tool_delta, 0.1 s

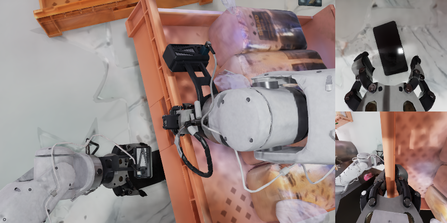R 6 659 150, -49 85 19, 87 45 20, 18. L -62 928 85, 68 73 10, 7 8 -99, 104. Camera 970, 0 97 24, 100 0 0

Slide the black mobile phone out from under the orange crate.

R500500500500500500483 L496500509500500500499
